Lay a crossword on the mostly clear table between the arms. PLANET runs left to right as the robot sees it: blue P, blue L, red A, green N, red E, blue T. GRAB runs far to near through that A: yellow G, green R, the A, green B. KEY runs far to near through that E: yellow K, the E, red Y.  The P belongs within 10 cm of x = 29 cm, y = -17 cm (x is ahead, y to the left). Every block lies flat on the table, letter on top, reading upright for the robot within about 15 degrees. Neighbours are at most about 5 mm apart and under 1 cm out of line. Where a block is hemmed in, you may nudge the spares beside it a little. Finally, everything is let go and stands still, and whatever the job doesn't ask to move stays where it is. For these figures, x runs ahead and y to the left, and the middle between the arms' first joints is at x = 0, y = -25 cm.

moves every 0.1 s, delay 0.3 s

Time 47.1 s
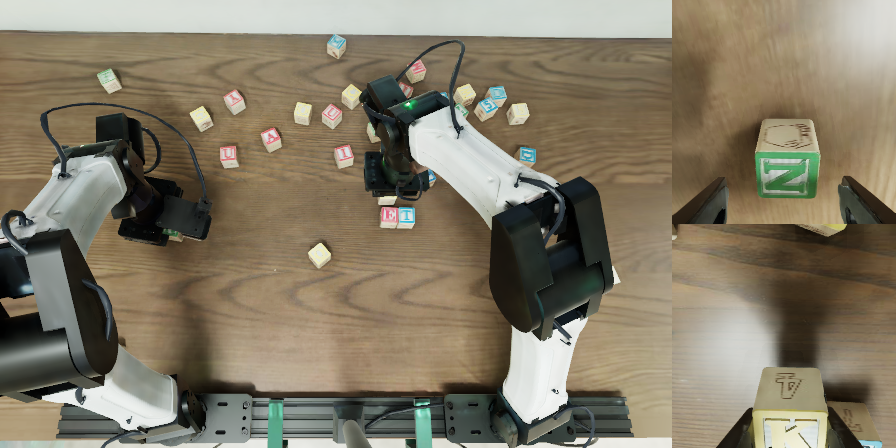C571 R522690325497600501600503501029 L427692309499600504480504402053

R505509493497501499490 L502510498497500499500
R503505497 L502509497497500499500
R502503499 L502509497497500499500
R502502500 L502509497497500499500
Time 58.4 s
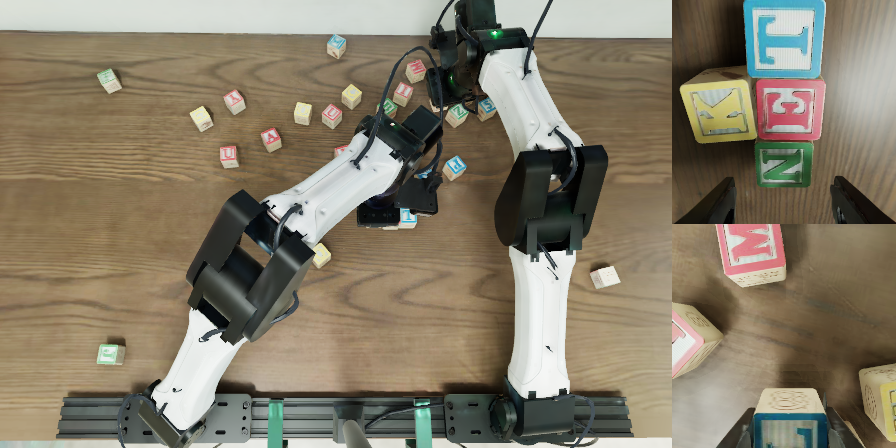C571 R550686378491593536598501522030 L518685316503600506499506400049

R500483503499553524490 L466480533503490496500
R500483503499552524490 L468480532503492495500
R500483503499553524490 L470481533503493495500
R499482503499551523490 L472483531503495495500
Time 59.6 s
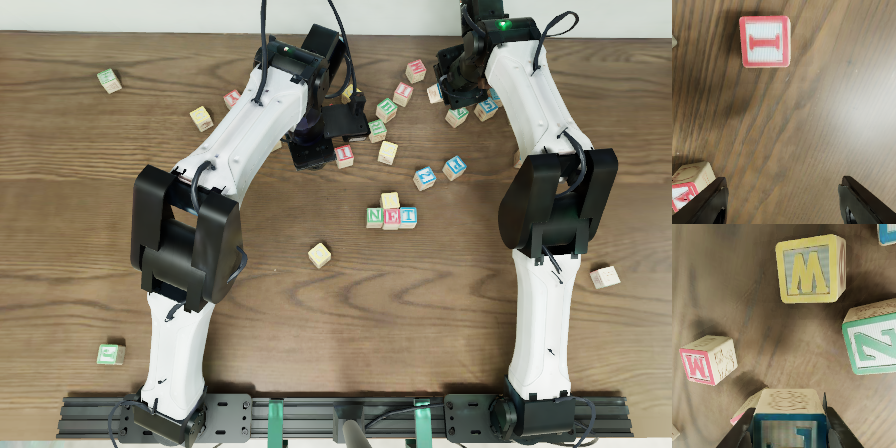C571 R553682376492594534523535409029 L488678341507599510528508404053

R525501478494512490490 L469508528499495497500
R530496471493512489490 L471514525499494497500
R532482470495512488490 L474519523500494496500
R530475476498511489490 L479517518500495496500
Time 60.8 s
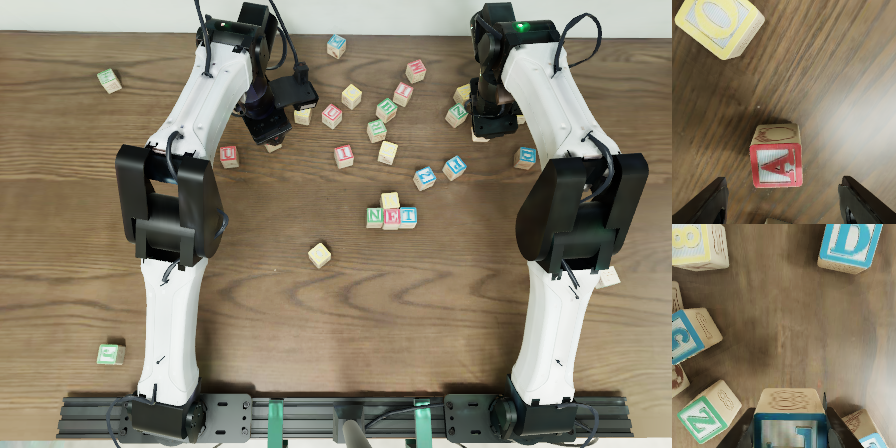C571 R572684353526596507501508400029 L471686355509599509542505409053

R510511498498503495490 L498500502
R509516498497503496490
R508517498497502496490
R508518497496502496490
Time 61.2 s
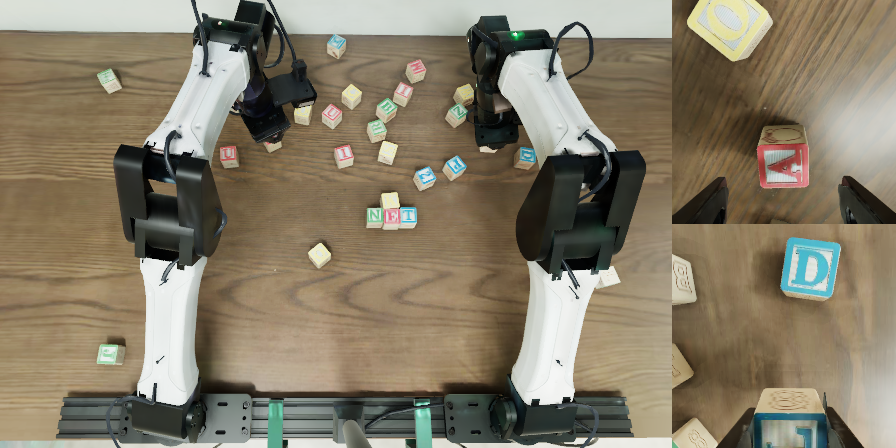C571 R575685351532595505497506400029 L470686357510599510543505410053

R507516498497502496490
R507516498497502497490
R507516499498502497490
R507516500498502497490
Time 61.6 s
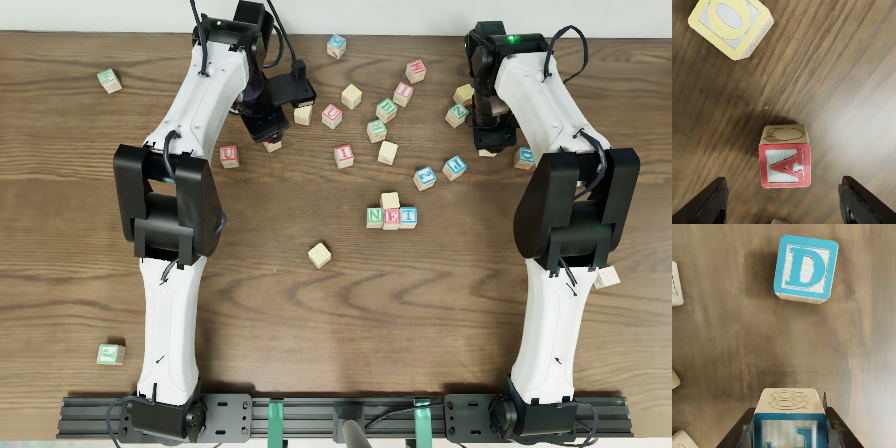C571 R575688350533595502496503400029 L470686357510599510542505410053

R507516499498502497490
R507514498498502497490
R507510498498502497490
R507508498498502497490
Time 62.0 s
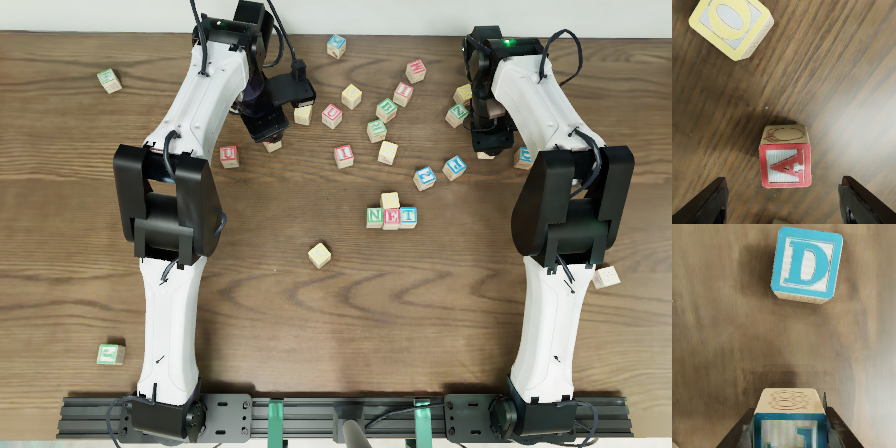C571 R575691350533594501496502400029 L470686357510599510542505410053

R506508498499502497490
R506507499499502497490
R507506498499502497490
R506506498499502498490
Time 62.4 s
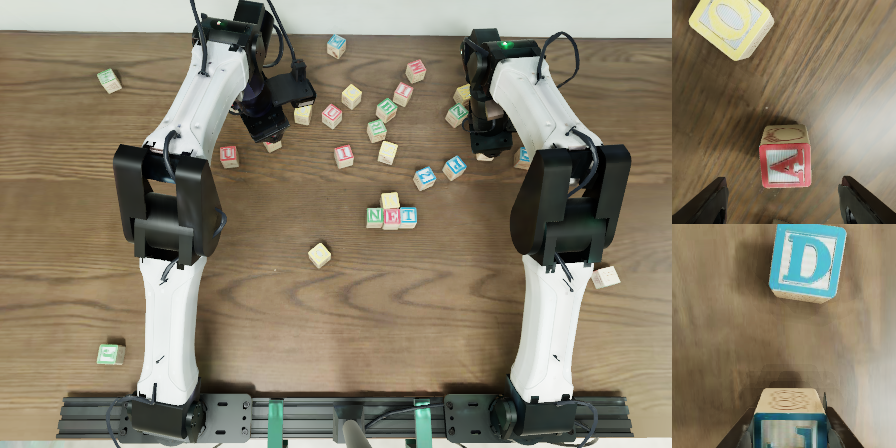C571 R575692350533594500496502400029 L470686357510599510542505410053

R505504499
R503502499
R502501499
hold
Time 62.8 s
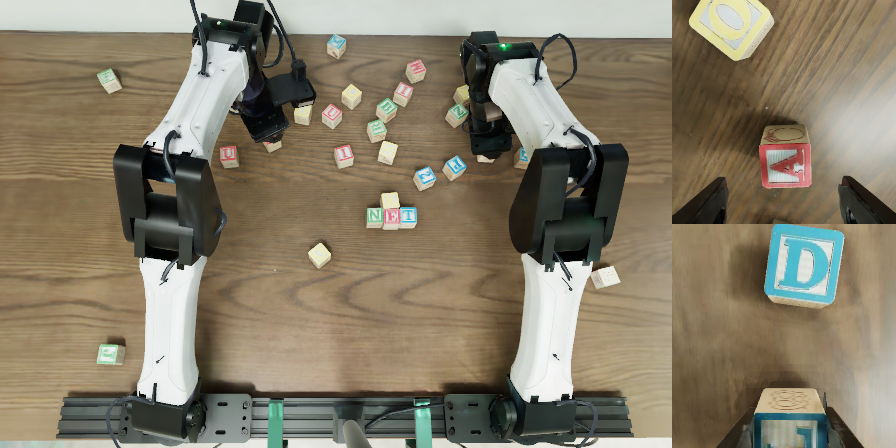C571 R576693350535594499495501400029 L470686357510599510542505410053

hold
hold
hold
R500500501500500500526 L499509500499499500500
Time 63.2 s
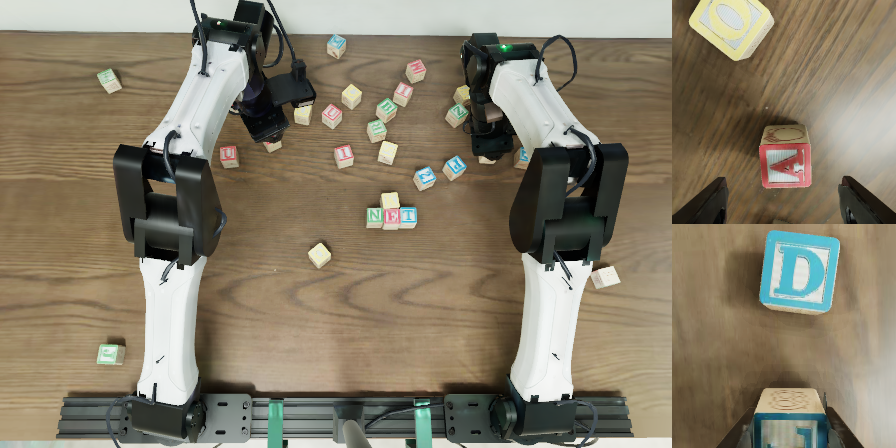C571 R577694350535594499494500400029 L470686357510599510542505410053

R500499501500500500526 L498518501498499500500
R500499501500500500515 L498524499496499501500
L497527495494499501500
L497521495496499501500
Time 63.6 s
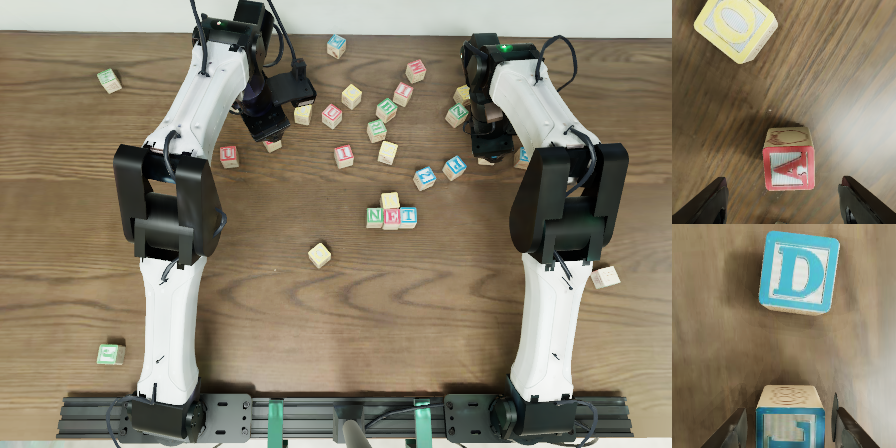C571 R577694350535594498494500400053 L471687358511599512542506410053

L498512497
R500492502502500500500 L497506495
R500485503503500500500 L497507492496499501500
R500478503504500500500 L497506492496499501500
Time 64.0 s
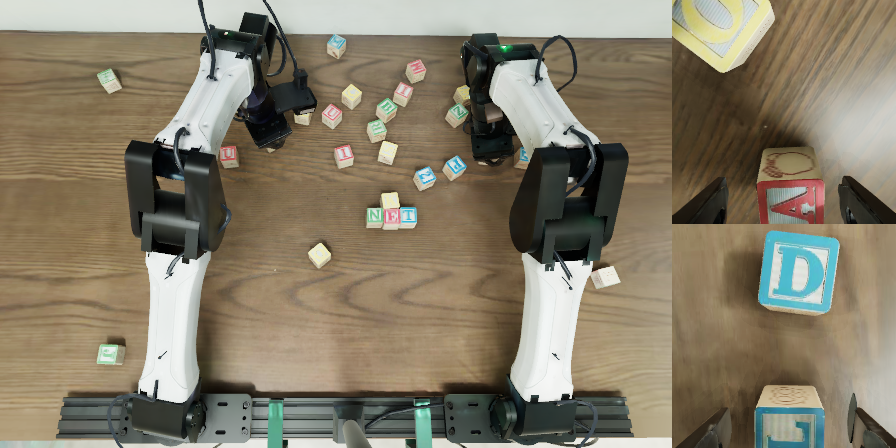C571 R577694350535594498494500400054 L471693358510599509542504409053

R500472503505500500500 L497505492497499501500
R499472504505495505500 L497505493497499501500
R498473506504490511500 L497505492496499501500
R496474505503486516500 L497504493497499501500
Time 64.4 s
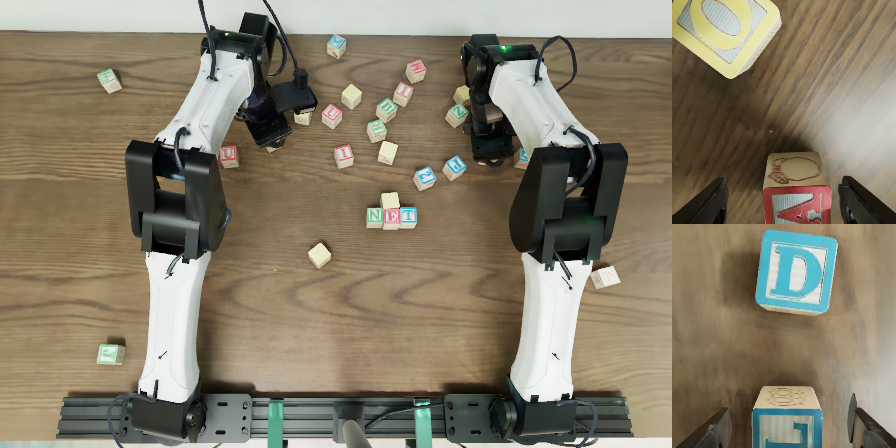C571 R577694349535594497494499400054 L471694358510599509542504409053

R493478504502483518500 L497504495
R489482502502481519500 L497504495
R486484501501480520500 L498501497
R485484501502479521500 L498499499
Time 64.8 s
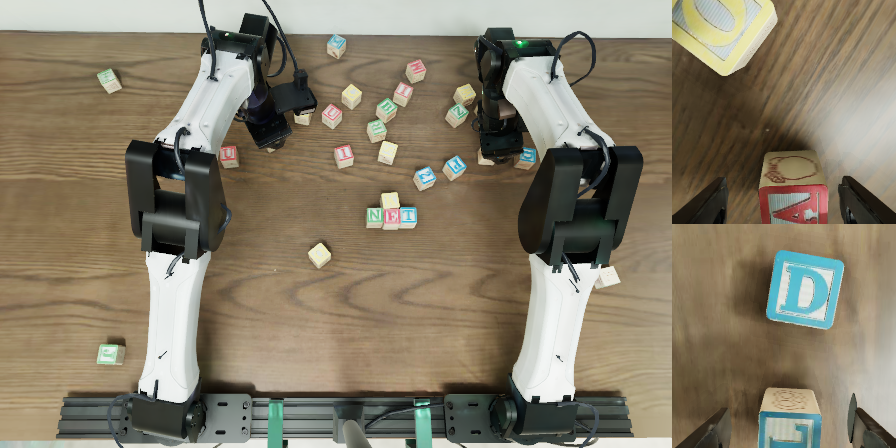C571 R579691350526597500502499400054 L470695357510599508542503409053

R486483501503479521500 L499498501
R487481502502461515500 L499497501
R487480502502443509500 L499497502
R487480502502428505500 L499498501
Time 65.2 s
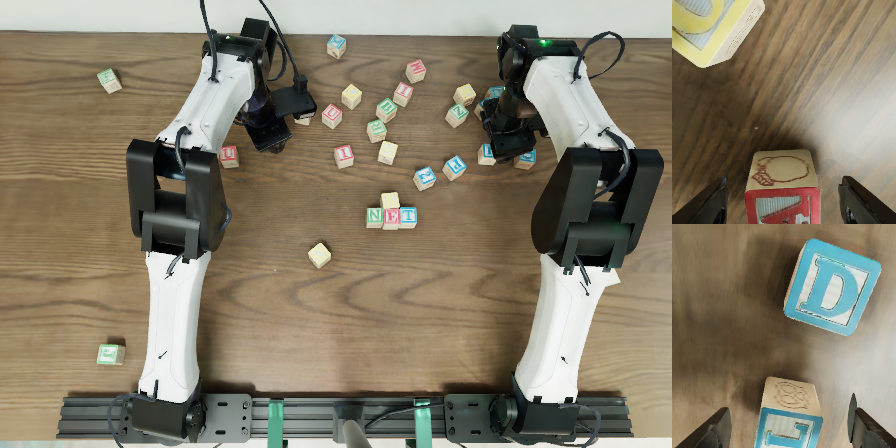C571 R578693350509600500518498402054 L470696356510599506543502410053

R488480502502421503500 L499498502
R490480502503418502500 L500498501
R491480502503416502500 L500498501
R491480502502416501500 L500498501
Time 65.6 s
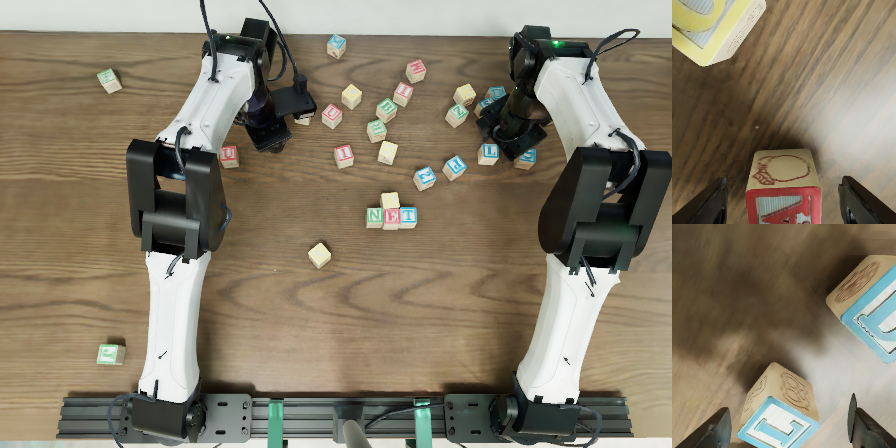C571 R576693350503600499568498427054 L470696356509599506543502410053

R492479502502415501500 L500498501
R492479502502416501500 L500498501
R493479502502415501500 L500498501
R493479503503415501500 L500498501
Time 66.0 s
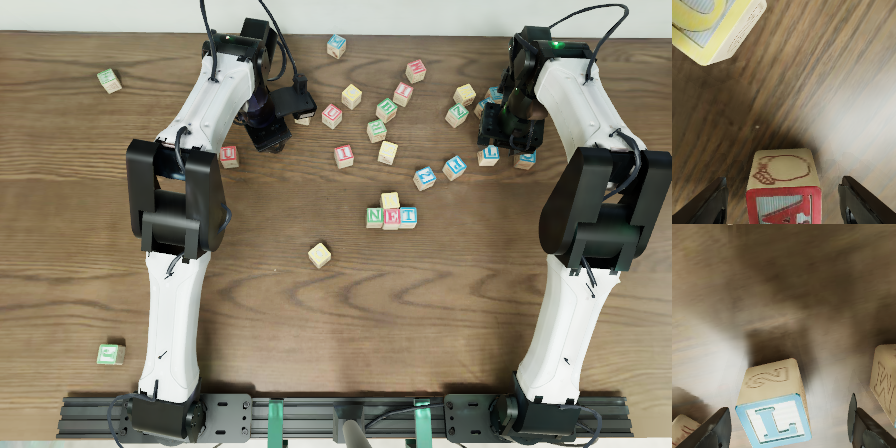C571 R575693349503600499600497497054 L470696356509599506543502410053

R494479503503415501500 L500498501
R494479502502416501500 L500498500
R494479503502416501500 L500498501
R493486504503439502500 L500498501
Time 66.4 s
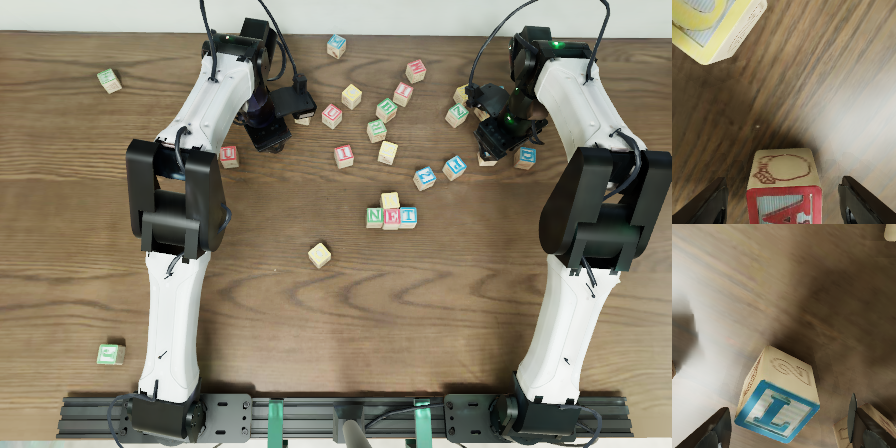C571 R575693347504600498571499570054 L470696356509599506543502410053

R494491505503461503500
R493494504502480503500 L500498501
R494497503502489503500 L500498501
R494500503501493503500 L500498501
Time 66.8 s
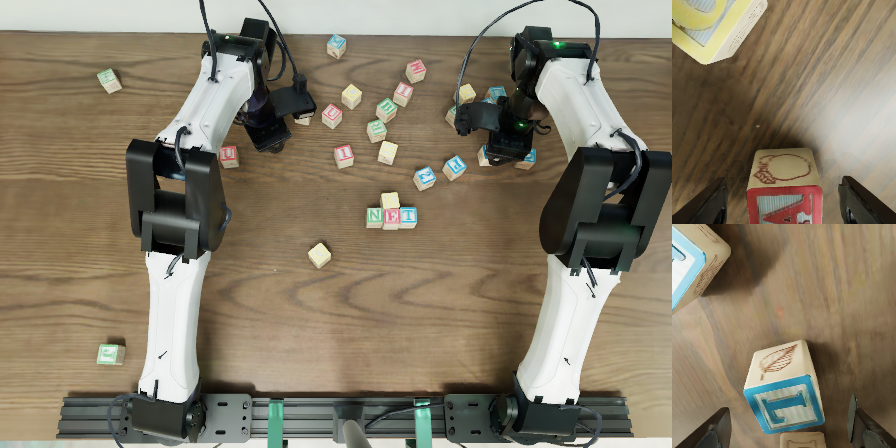C571 R576693346505600498516501599054 L470696356509599506543502410053

R493503502501495504500 L500498501
R494506501500497504500 L501498501
R493507500499497504500 L501498501
R493509498498498504500 L501498501
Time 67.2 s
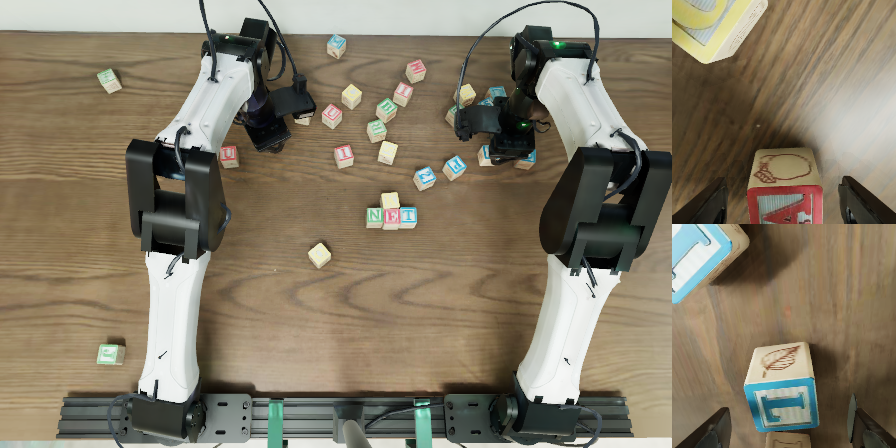C571 R576693347505600499508500600054 L470696356509599506543502410053

R493508498499498504500 L501498501
R493505499500498504500 L501498501
R493503499500498504500
R493503496499498504500 L501498501
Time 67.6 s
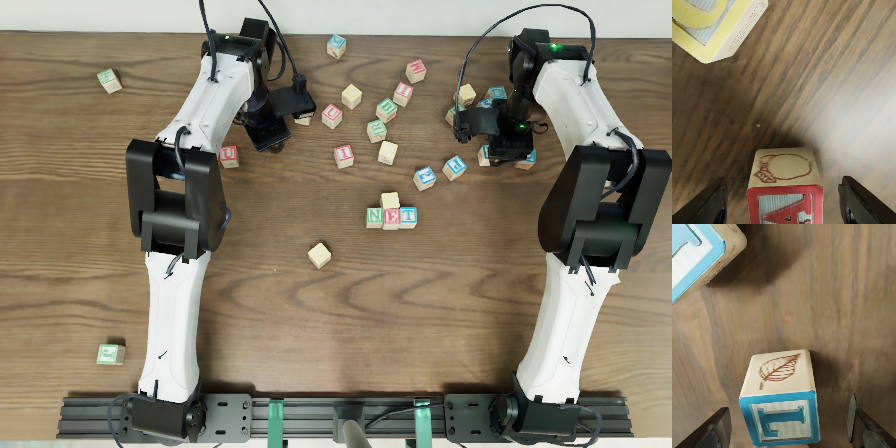C571 R576695347505600498508501600054 L470696356509599506543502410053

R493503496499498504500
R493503496499498504500
R493503496499498504500
R493501498499498503500
R495499499500498503500
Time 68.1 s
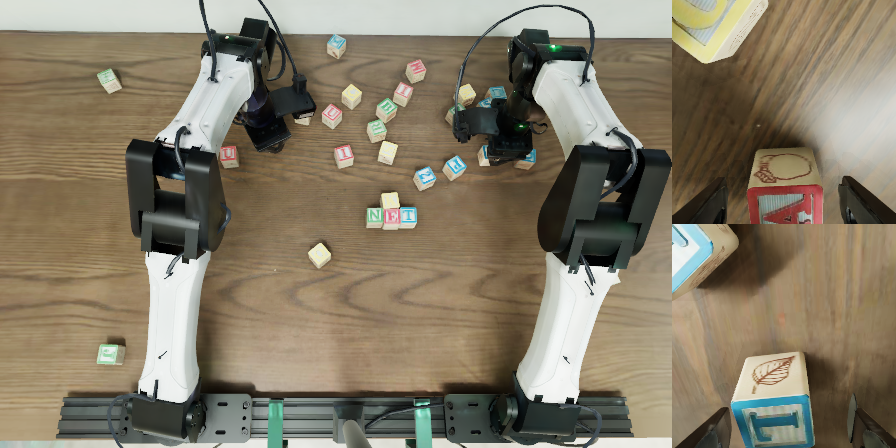C571 R576696347505600499508501600054 L470695356509599507543502410053

R496499500
R497499500
hold
hold
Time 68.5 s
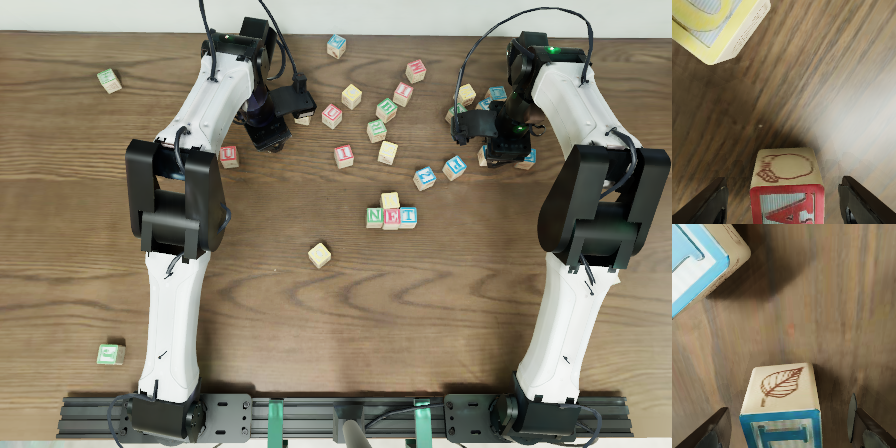C571 R575696347502600498506502600054 L470695357509599507543502410053

hold
hold
L500500500500500500467
L500500500500500500467
L500500500500500500484
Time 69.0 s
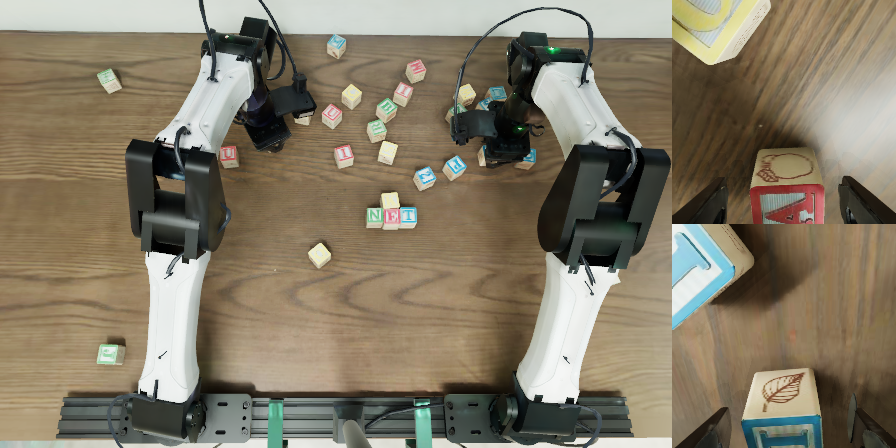C571 R574696347502600498506502600054 L470695357509599507543502410053

L500501500500500500492
L500501500500500500492
L500501499500500500492
L500486499502500499490
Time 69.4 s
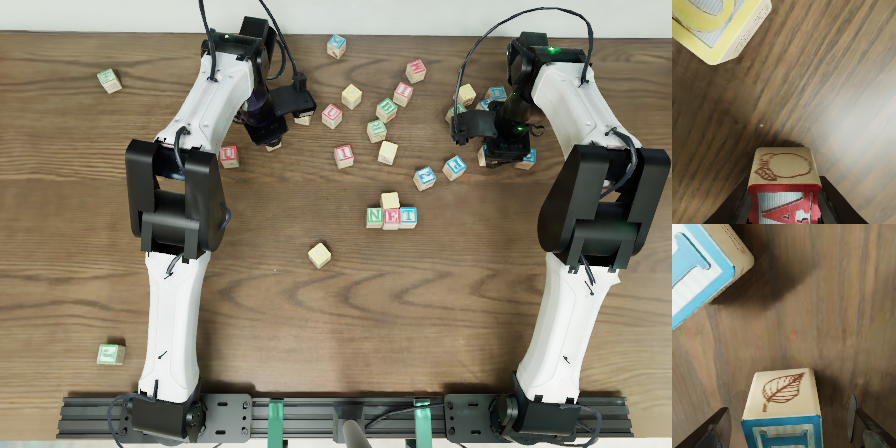C571 R574696347502600498506502600054 L470695357509599507543502410029

L500471499503500499490
L500456499506500498490
L500448502509500498490
L508457495507504498490
L516471485503509499490
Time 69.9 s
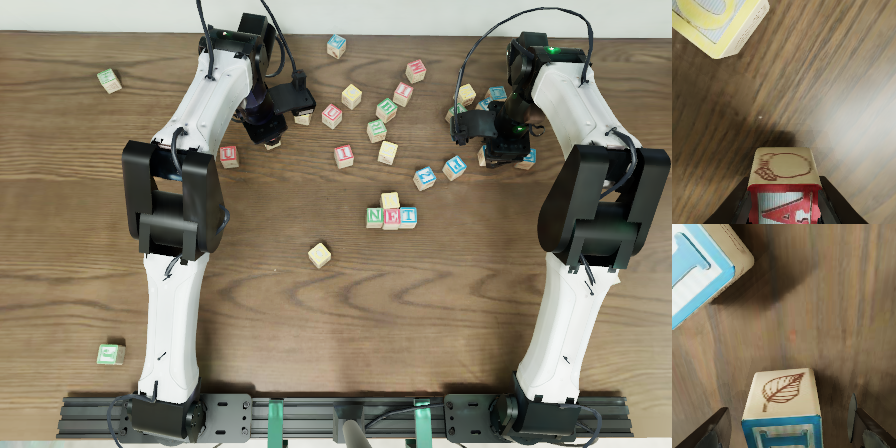C571 R574696347502600498506502600054 L470689356510599508543503410029

L524490474500511500490
L532504465497513501490
L536509462497513501490
L535507464498513500490
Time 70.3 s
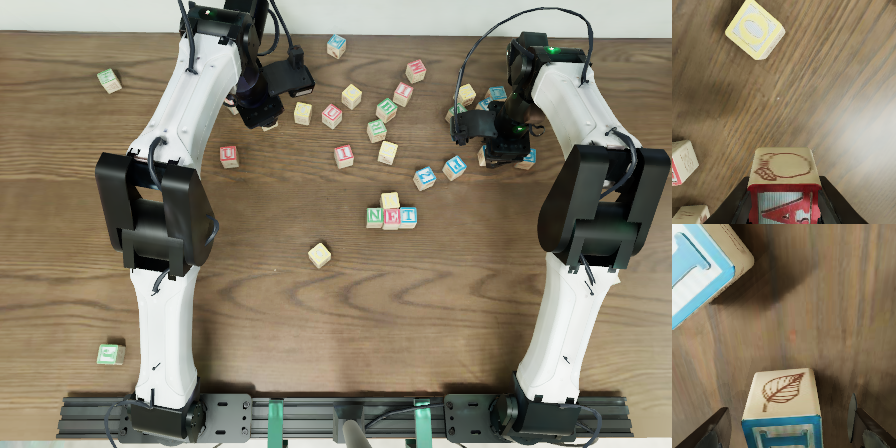C571 R574696347502600498506502600054 L472675354511598516540510409029

L532504465499512500490
L532503466499511500490
L532504465499511500490
L532505464499511500490
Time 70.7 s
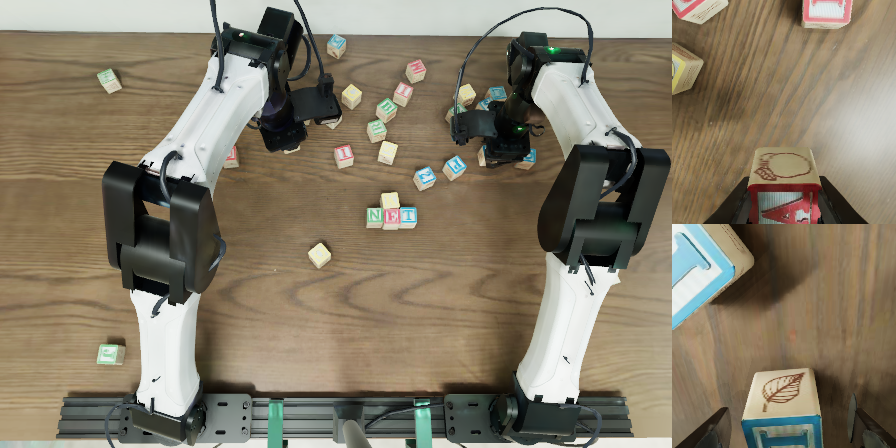C571 R574696347502600498506502600054 L483676343512598512529508405029

L531506464498511500490
L531508465499510500490
L530510467499509500490
L525511468498508500490
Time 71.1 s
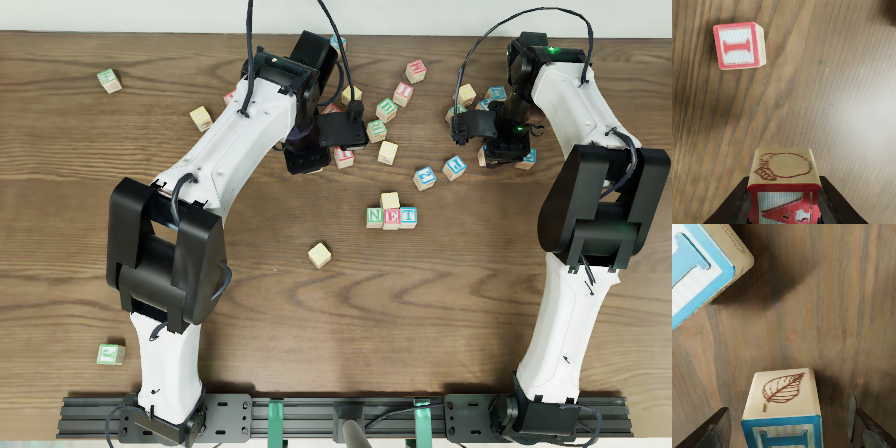C571 R574696347502600498506502600054 L494675332514598511518508402029

L520511474498506501490
L515513479498505500490
L511514484499505500490
L508515485499505500490
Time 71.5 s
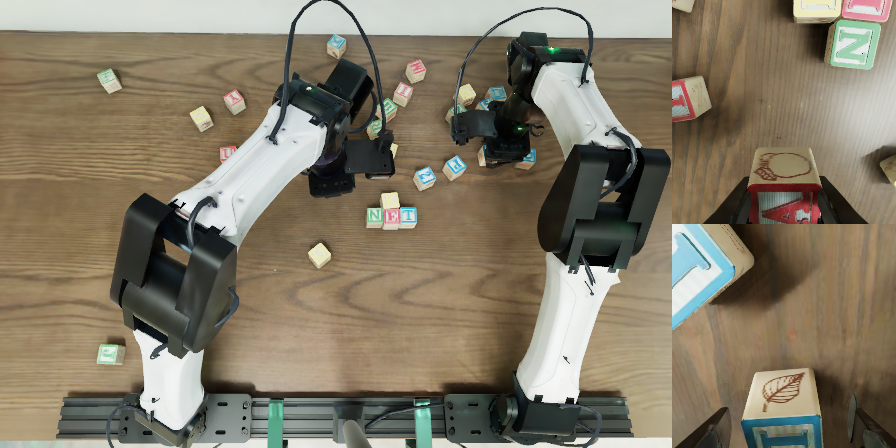C571 R574696347502600498506502600054 L503677323515598509508508401029

L507514486499505500490
L507512487498504501490
L507511488498504501490
L507512488499504500490
